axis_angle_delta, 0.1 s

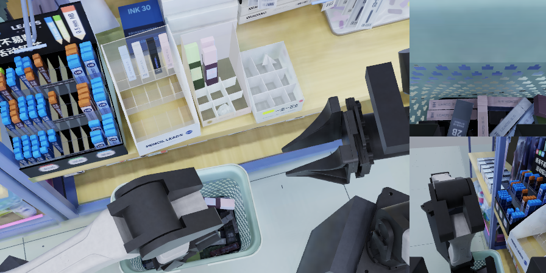R 119 -149 196, 8 96 -26, 100 -8 0, 31. L 152 50 -289, 63 5 -78, 2 -100 -4, 20. Camera -51 0 775, 36 -6 -93, -17 -98 0

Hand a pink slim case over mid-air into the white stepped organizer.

right rotation: -0.05 1.00 0.00 0.1; gripper: 3.1
left position: 0.9 -0.7 0.1; rotation: -0.58 -0.81 0.00 1.8; gripper: 2.1
